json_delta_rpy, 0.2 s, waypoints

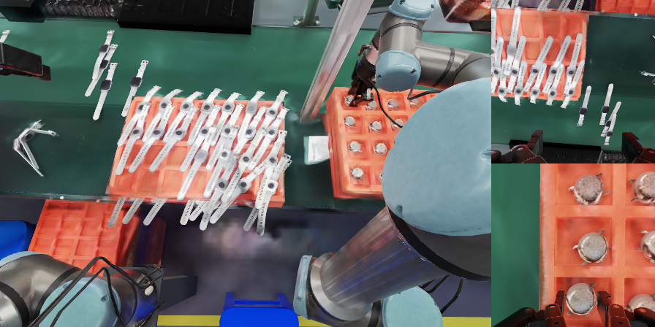R 574 -327 97, 5 -1 -100, -100 3 -5, 40. L 368 370 416, 49 0 -87, -1 100 0, 88. Camera 76 -5 737, 39 1 -92, 1 -100 -1

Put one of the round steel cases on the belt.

{"right": {"position": {"x": -1.0, "y": 0.7, "z": -3.5}, "rotation": {"roll": 0.2, "pitch": 0.1, "yaw": 0.0}}}
